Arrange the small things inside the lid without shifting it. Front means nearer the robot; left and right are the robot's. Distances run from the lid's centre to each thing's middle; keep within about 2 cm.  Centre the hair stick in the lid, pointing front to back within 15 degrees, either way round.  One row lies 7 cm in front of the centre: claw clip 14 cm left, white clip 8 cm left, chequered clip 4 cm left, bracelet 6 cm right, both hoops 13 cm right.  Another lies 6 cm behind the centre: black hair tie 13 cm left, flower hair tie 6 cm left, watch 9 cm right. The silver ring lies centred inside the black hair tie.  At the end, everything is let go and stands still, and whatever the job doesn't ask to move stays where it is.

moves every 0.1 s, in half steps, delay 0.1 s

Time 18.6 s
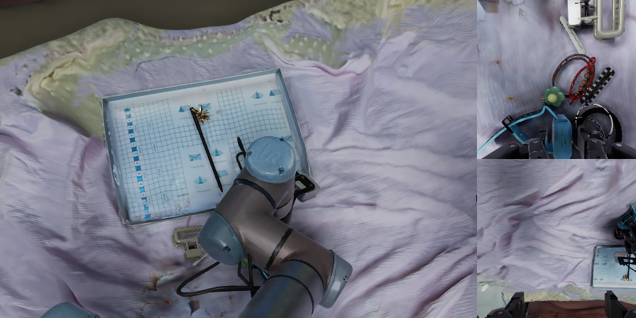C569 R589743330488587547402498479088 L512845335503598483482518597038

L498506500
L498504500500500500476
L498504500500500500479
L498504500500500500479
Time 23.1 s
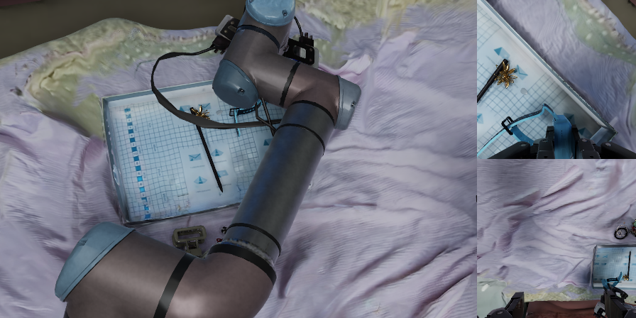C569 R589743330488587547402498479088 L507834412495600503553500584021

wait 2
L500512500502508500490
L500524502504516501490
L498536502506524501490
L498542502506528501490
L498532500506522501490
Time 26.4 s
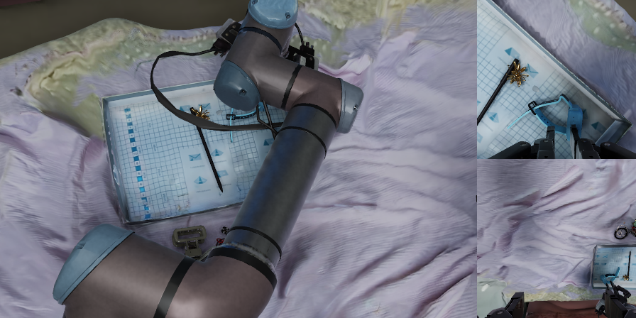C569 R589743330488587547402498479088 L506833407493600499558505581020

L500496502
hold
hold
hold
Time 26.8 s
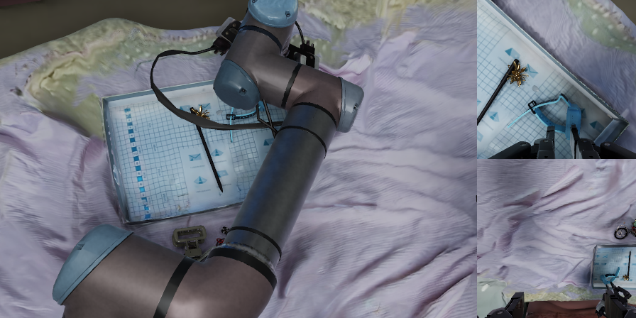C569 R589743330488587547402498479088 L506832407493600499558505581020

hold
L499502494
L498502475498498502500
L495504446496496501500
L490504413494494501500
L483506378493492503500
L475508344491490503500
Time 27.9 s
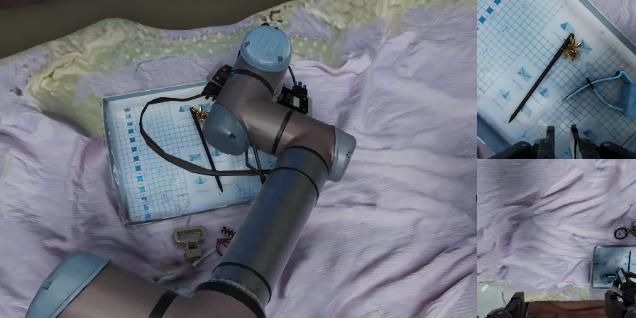C569 R589743330488587547402498479088 L501833381492599494554509584020

L441524292491490505500
L446522319493492503500
L458518361493494503500
L472514408
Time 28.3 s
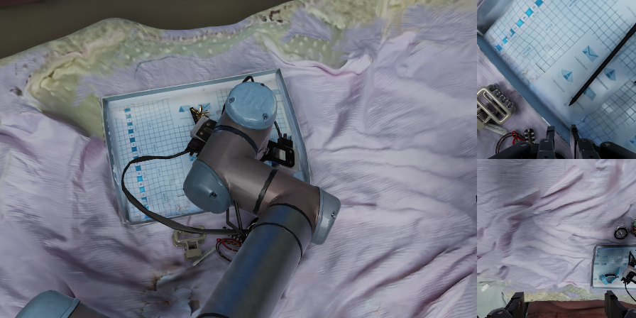C569 R589743330488587547402498479088 L495835357490599490550513586020

L485510445
L493506470
L496504485
L499502492
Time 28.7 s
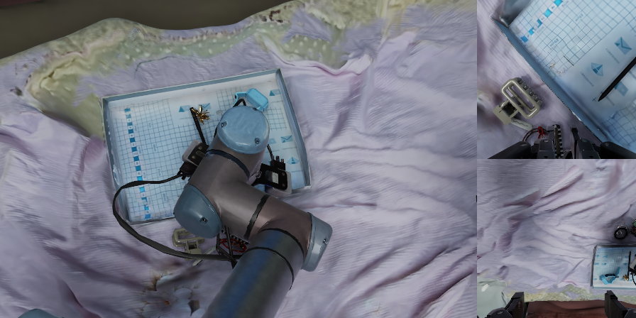C569 R589743330488587547402498479088 L492836349490599489549515586020

L499502496
hold
hold
hold
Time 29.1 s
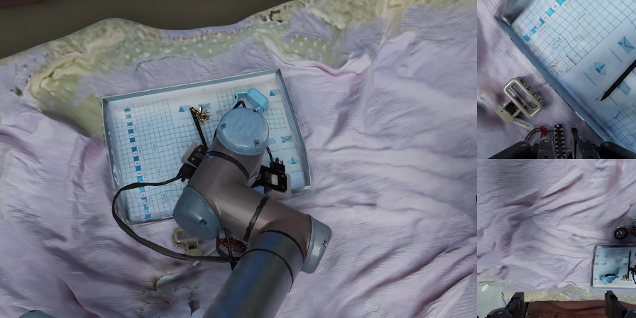C569 R589743330488587547402498479088 L492837348490599489549515586020

hold
L500512498502498498500
L499524496
L497534493503496496500
L495542493503494496500
L493548493503494496500
L493550493502492498500
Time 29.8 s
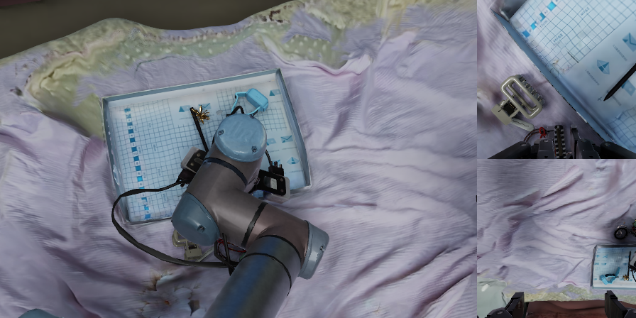C569 R589743330488587547402498479088 L492839347491599489548514587020

L493550493502494498500
L495542493
L495536495
L496526497
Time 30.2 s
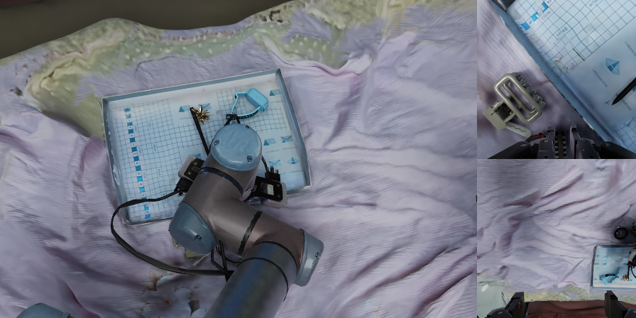C569 R589743330488587547402498479088 L491845346492599490546512588020

L496518499
L498512500
L498508500
L498506500498498500480
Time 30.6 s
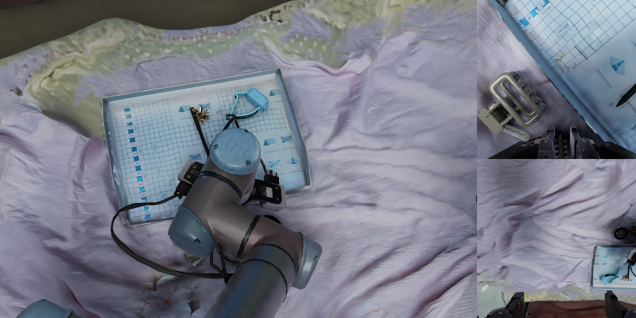C569 R589743330488587547402498479088 L491847346492599491545512588020

L498504500498498500480
L498502500500500500480
hold
L500498502500500500486
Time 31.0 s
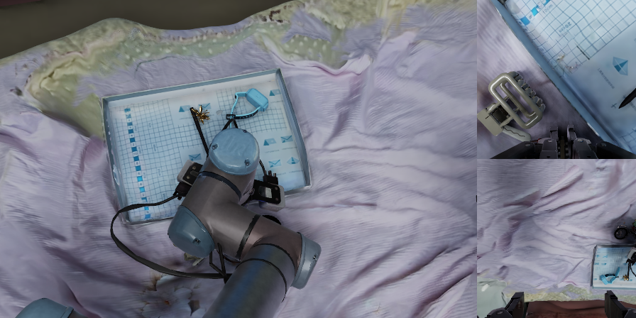C569 R589743330488587547402498479088 L491848346492599490545512589014

L500498502500500500486
L500498500500500500486
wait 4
L502492502
L502486502
L503454509
L502424514
L485408542500516498490
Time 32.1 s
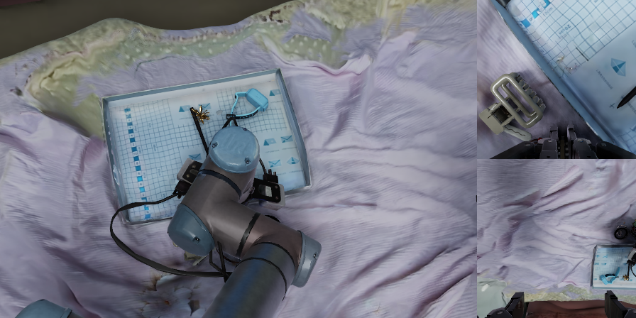C569 R589743330488587547402498479088 L490847346492599490545513589014

L468400570498532498490
L467422564498530498490
L474446548500524498490
L483470528500514498490
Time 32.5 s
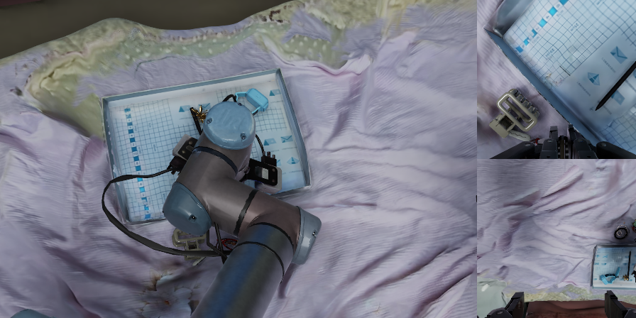C569 R589743330488587547402498479088 L489837351492599490551512585014

L490486515500508500490
L495494507
L497498504
hold
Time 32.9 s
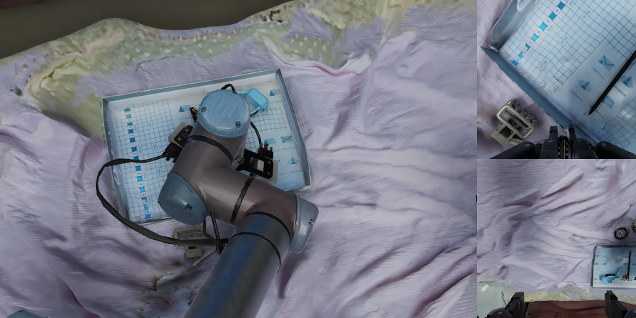C569 R589743330488587547402498479088 L487833355492599491557512581014

hold
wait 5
L494502509500512498490
L489504518498524498490
L483506528498534498490
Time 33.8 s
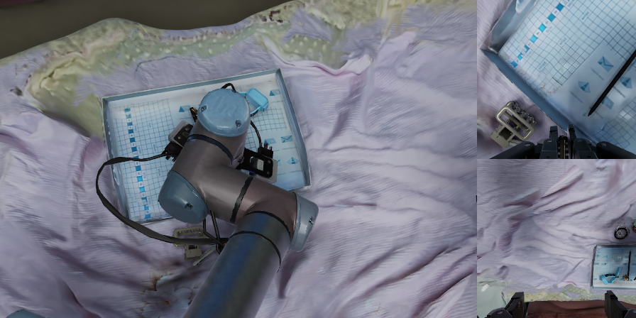C569 R589743330488587547402498479088 L486833355492599491558512581014

L480506537498540498490
L477506541498544498490
L477506543498546498490
L477506543498548498490
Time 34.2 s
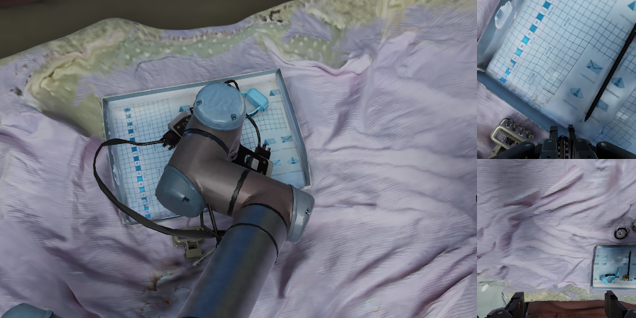C569 R589743330488587547402498479088 L484834359492599491570512571014

L476506545498548498490
L476506545498548498490
L475506544498548498490
L475506543498550498490
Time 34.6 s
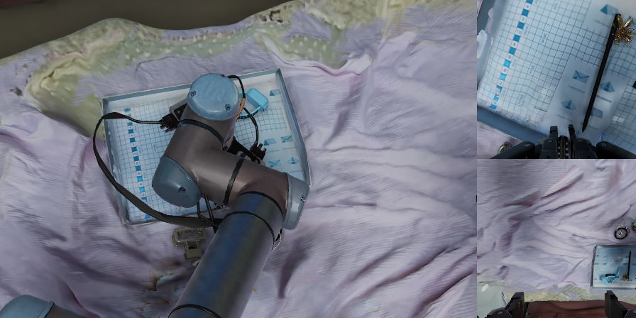C569 R589743330488587547402498479088 L482835364491599492583512555014

L475506543499550496490
L475508543499548496490
L477510543499548496490
L477512543498546498490
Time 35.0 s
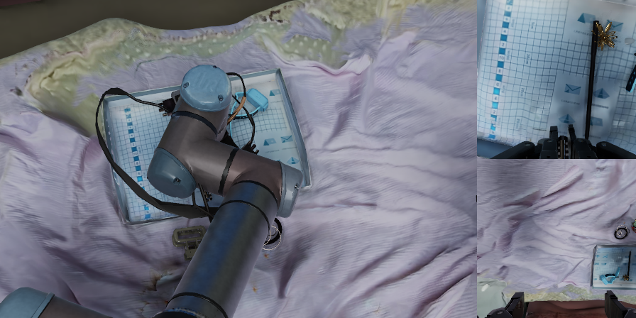C569 R589743330488587547402498479088 L479836369491599493592511537013

L480522533498536498490
L484530524498524500490
L488536514500514500490
L490540509500506500490
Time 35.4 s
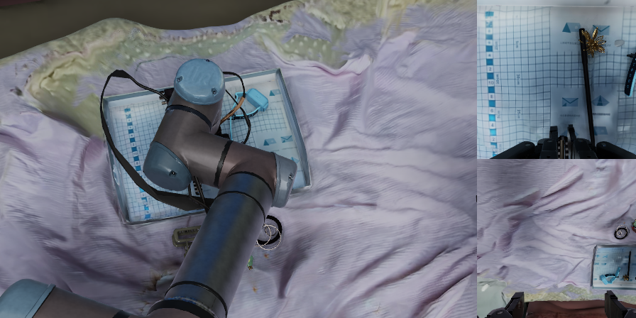C569 R589743330488587547402498479088 L476838373491599494597510522013

L493538505
L493532503
L496526501
L496520499
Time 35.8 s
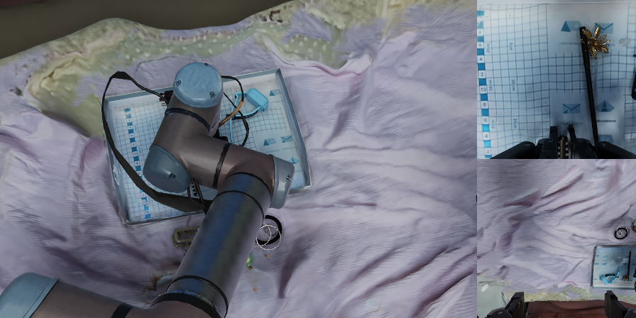C569 R589743330488587547402498479088 L476843374491599494597510521013

L496514499500502500514
L498510500500502500508
L498506500500502500508
L498502500500500500508
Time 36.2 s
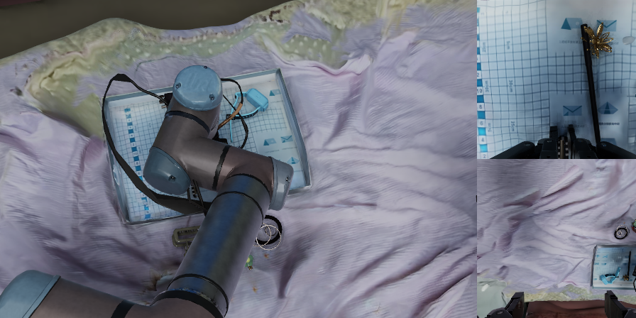C569 R589743330488587547402498479088 L475845374491599494597510520017

hold
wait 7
L502490500
L502480500
L512464486502484502511
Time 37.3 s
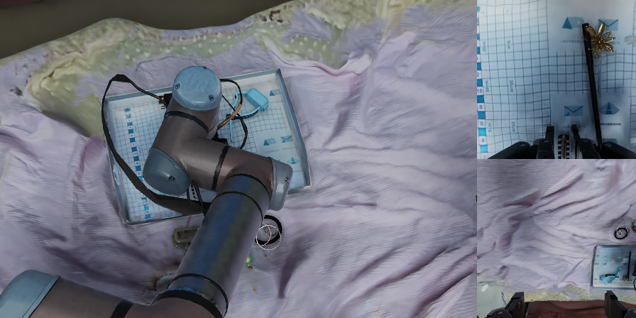C569 R589743330488587547402498479088 L475845374491599494597510520021

L525448474503470507511
L524454476503470507511
L520468479501476504511
L512480488502486502500
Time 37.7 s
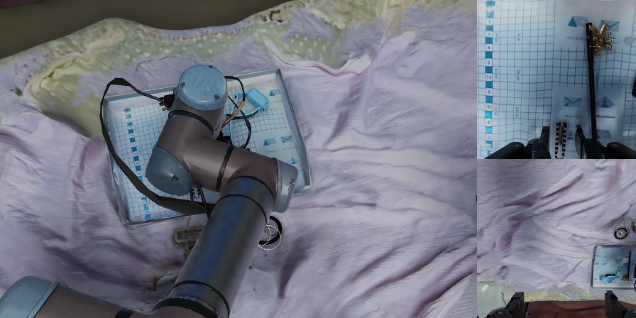C569 R589743330488587547402498479088 L477841372489599494595512529032

L507488493500494500500
L505492497
L502494498
L502496500
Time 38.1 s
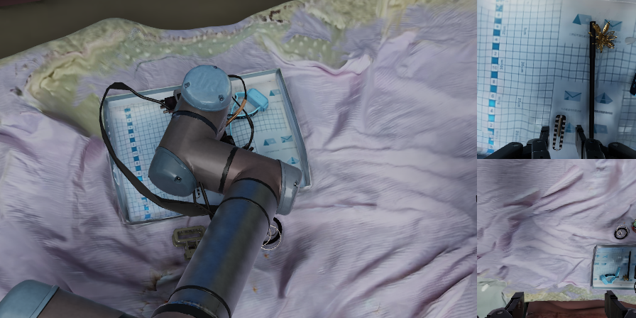C569 R589743330488587547402498479088 L478839370489599493594513533033

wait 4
L502500498502498502500
L510500489502492502500
L522500477501482504500
L533500459501472506500
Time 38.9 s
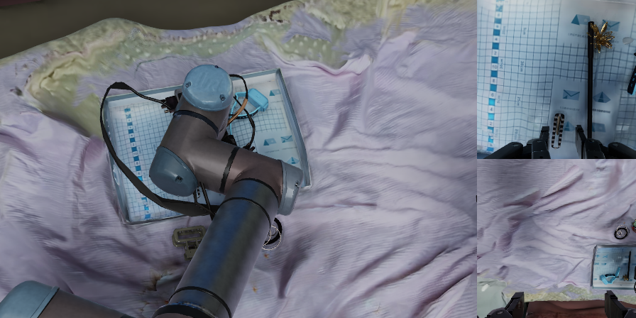C569 R589743330488587547402498479088 L478838370489599493593513534033

L546498443501462508500
L554496428501452508500
L560496417500444510500
L564496407500438512500
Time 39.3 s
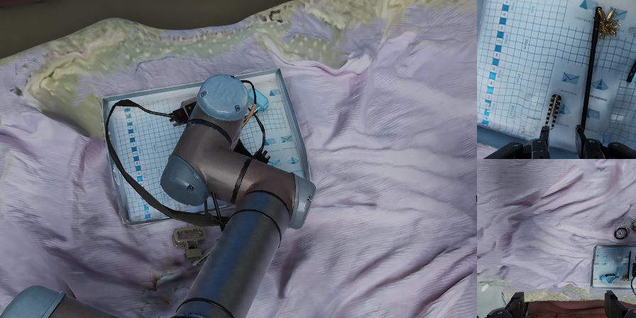C569 R589743330488587547402498479088 L483838365488599493588514545033

L564496403502436514500
L561498400504436515500
L557498402504438515500
L550498407506442515500
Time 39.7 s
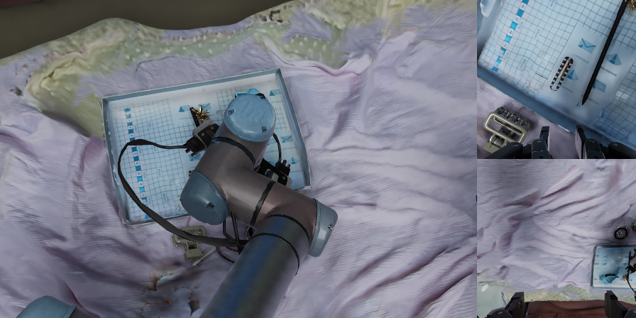C569 R589743330488587547402498479088 L491837354485598490573518566033

L540498417504448513500
L532500430504458513500
L521500449503468509500
L512502465501480506500
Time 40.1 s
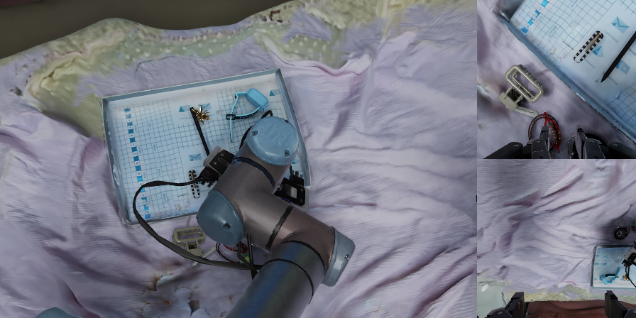C569 R589743330488587547402498479088 L497837343482598488553520582033

L506502479501488504500
L502502488500494502500
L499502492
L499502496
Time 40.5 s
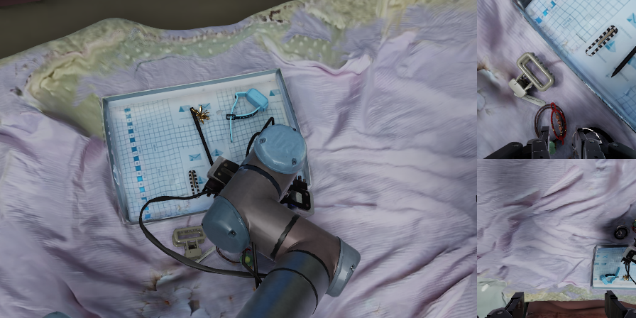C569 R589743330488587547402498479088 L498836340481597487548521586033

L499502496
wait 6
L498512500502488502500
L496522497503478505500
L494534497503474507500
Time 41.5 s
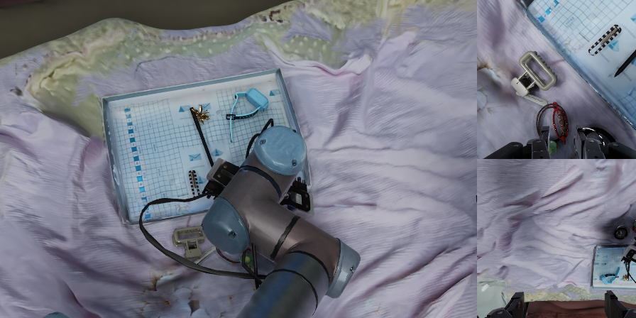C569 R589743330488587547402498479088 L498837339481597487546521586033

L493544495503472507500
L491548494501474506500
L491550492501476506500
L489552492501478506500
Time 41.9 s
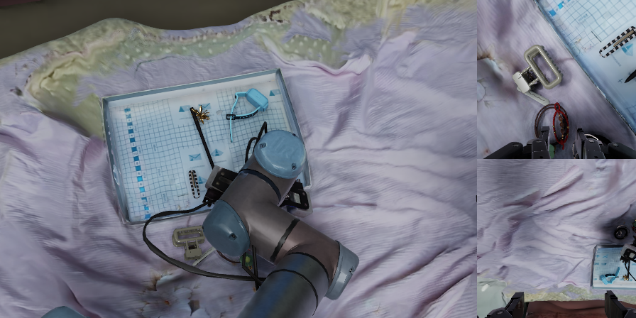C569 R589743330488587547402498479088 L498841339480597486535521591033

L491542494501482504500
L493534495499488504500
L492526497500492502500
L494520497
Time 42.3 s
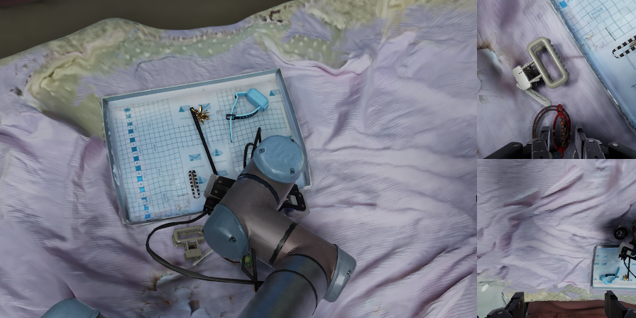C569 R589743330488587547402498479088 L497846338479597484528521594033

L496514499
L496510499
L498508500
L498506500500500500468
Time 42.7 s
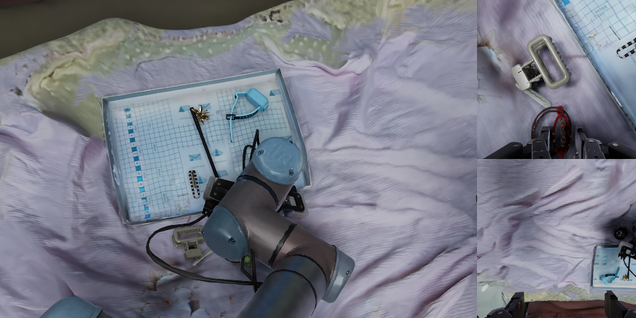C569 R589743330488587547402498479088 L496848338479596484527521594033

L498504500500500500468
L498504500500500500468
hold
L500502500500500500478
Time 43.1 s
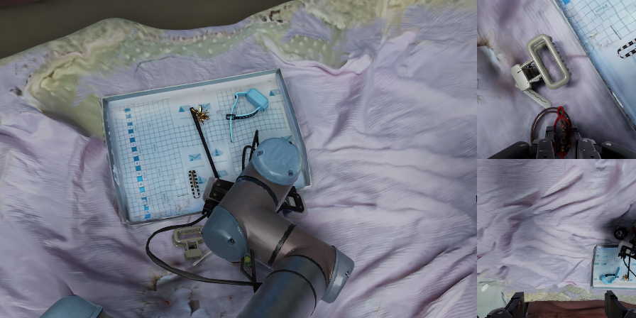C569 R589743330488587547402498479088 L496848338479597484527521594022

L500502500500500500478
L500502500500500500478
L498500498
L498500498
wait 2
L500494500
L502486500
L506468511
L510450524500502500490
L516426565507506495490
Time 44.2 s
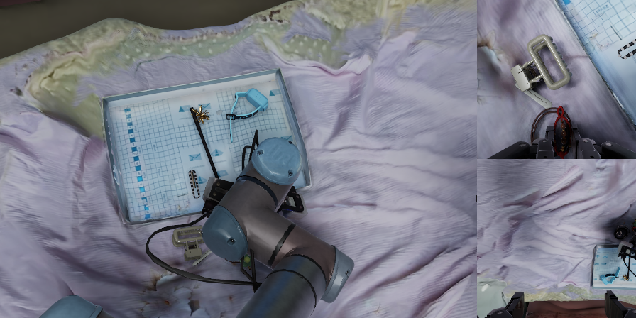C569 R589743330488587547402498479088 L496848338479596484526522594022

L520410603511512492490
L518408616514514490490
L517410620516514490490
L512436591511510494490
